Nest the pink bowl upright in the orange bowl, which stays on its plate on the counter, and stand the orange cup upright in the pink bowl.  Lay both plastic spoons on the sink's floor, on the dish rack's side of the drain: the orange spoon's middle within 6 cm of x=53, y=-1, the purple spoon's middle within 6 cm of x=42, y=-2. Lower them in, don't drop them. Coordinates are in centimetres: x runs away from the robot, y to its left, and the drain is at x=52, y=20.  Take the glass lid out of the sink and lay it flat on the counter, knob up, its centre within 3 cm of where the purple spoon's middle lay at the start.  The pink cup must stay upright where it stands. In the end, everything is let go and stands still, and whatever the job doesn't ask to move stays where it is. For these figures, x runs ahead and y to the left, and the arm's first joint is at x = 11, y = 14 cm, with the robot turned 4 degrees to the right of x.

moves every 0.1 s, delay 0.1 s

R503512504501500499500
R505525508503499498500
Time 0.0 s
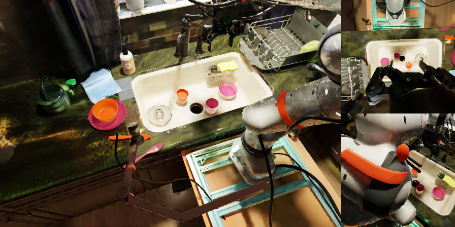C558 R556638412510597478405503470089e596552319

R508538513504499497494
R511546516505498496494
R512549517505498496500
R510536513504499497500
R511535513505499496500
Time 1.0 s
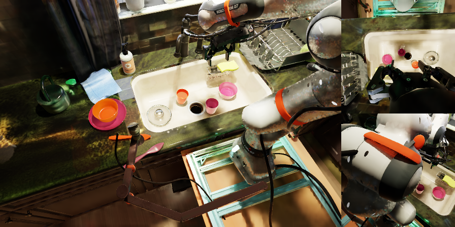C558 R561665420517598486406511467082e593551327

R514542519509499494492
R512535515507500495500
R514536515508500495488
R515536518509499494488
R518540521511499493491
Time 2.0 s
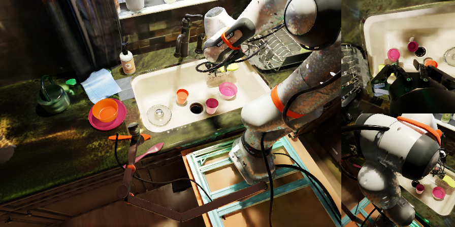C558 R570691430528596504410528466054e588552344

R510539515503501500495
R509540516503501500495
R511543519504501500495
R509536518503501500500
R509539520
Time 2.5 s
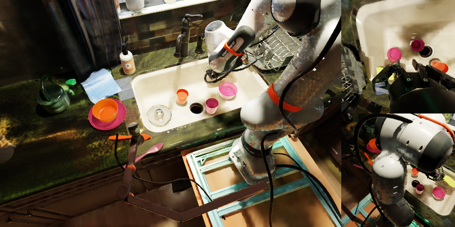C558 R574705433529595507411530467048e587555357

R508541522502501500500
R509545524503501500500
R508539520503501500500
R507539519503502500493
R505536518503501500493
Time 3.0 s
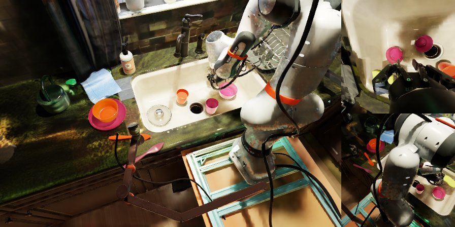C558 R578719437530595508411531467047e586561372

R504532518503501500495
R503529517
R502525516
R501517514
R501514512
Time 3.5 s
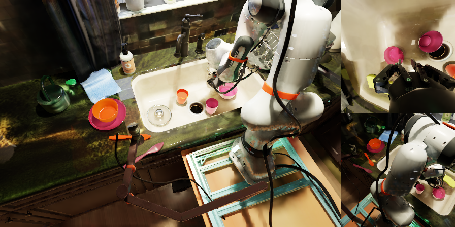C558 R580729440531595509411532468041e585568382

R501511511
R501510511
R502511511503500500500
R502511510503500500500
R501512510503500500500
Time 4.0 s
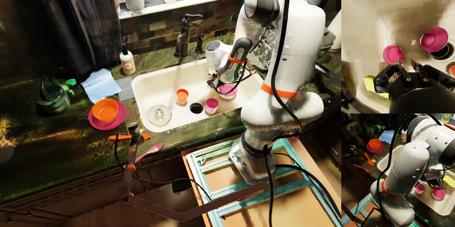C558 R581733442531595509411532468041e584571386

R501509509
R500506508
R500504508
R500502507
R500501507
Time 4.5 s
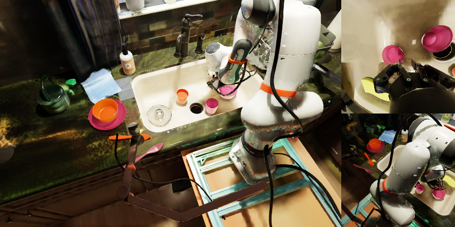C558 R581735443531594510411533468041e583573388

R500501507
R500501506
R499501504
hold
hold
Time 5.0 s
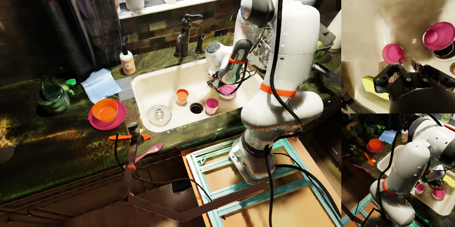C558 R581735444531594512411533469041e583574388

hold
hold
R503509501
R505518502
R507525503
R507529504
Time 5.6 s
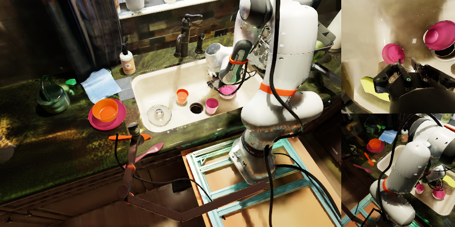C558 R582737445531594512411533469041e582575390

R505527504
R503521505
R502516505
R501513505
R502511504
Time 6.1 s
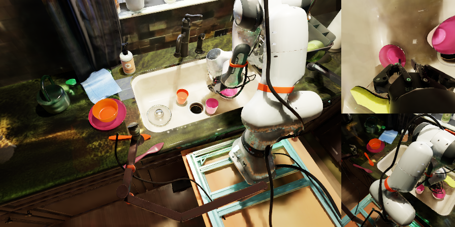C558 R584746445531594511411533469041e581582395

R501508503
R501508502
R501508502
R502509502
R502507502
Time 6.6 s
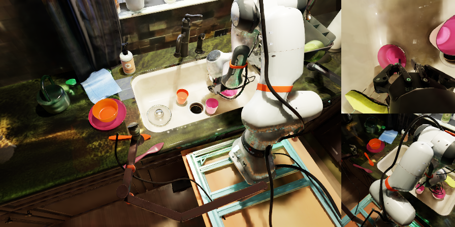C558 R585749446531594512411533469041e580585397

R501505502
R500502502
hold
hold
R499500500500500500460
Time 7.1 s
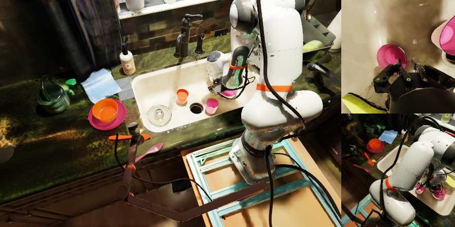C558 R585750447531594512411533469041e580586398

R499500499500500500460
R500500499500500500462
R500500499500500500472
R500500499500500500481
R500500499500500500491
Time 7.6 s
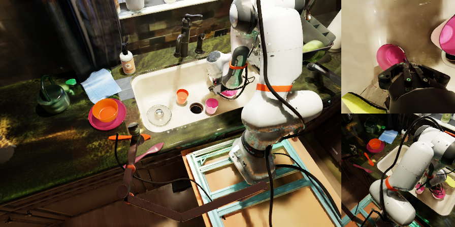C558 R585750447531594512411533469007e579586398

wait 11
R500488493
R500477487
R499460479
R498444473
R488432465500495500496
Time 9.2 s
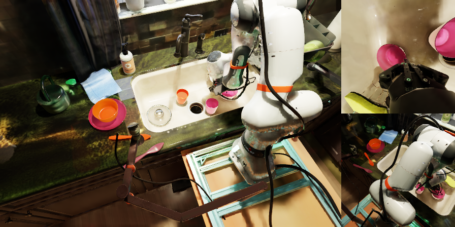C558 R584748444530595512411532469004e580583395

R478426457500489499496
R483441463499489498496
R478443460499486496496
R473445458499482496496
R464444455499479495496
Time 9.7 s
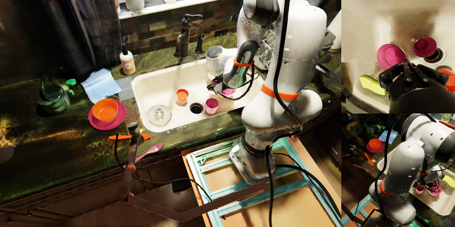C558 R575730433526595516414530460004e582567379

R459441453500477495496
R456440454500476495496
R456440456501475495496
R463447462501477495496
R470454468501479495496
